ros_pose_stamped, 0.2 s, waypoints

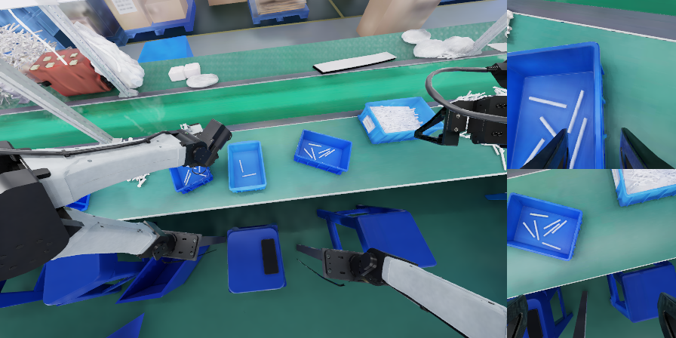R 274 -359 311, 46 -1 -89, -1 -100 1, 98. L 326 256 83, 47 50 -73, 55 -81 -20, 38. Camera 57 -7 562, 41 9 -91, 10 -99 -5
right_pose: {position: {x: 0.2742, y: -0.3589, z: 0.3111}, orientation: {x: 0.971, y: -0.003, z: 0.237, w: 0.005}}
right_gripper: {position: 0.0982}
left_pose: {position: {x: 0.3260, y: 0.2557, z: 0.0825}, orientation: {x: -0.898, y: -0.239, z: -0.315, w: 0.194}}
left_gripper: {position: 0.0382}

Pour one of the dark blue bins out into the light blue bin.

left_pose: {position: {x: 0.3266, y: 0.2550, z: 0.0442}, orientation: {x: -0.900, y: -0.234, z: -0.318, w: 0.184}}
left_gripper: {position: 0.0378}
